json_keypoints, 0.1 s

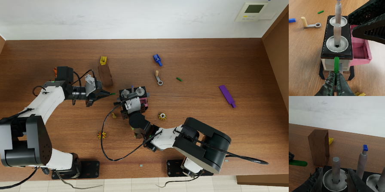R 290 22 166, 93 34 -12, 34 -94 -1, 28. L 305 114 157, 17 -88 -45, -98 -19 0, 5. Camera -46 -36 878, 43 -2 -90, -2 -100 2
{"right": {"points": [177.7, -18.4, 180.9, 281.4, 45.0, 166.5, 297.9, -0.6, 166.3]}, "left": {"points": [284.6, 219.3, 211.4, 292.8, 112.0, 157.1, 317.1, 116.7, 157.1]}}

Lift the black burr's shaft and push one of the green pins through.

{"right": {"points": [185.0, -16.8, 178.2, 288.7, 46.4, 163.2, 305.0, 1.7, 163.1]}, "left": {"points": [286.6, 211.5, 203.8, 297.4, 104.7, 149.2, 317.1, 108.6, 149.2]}}
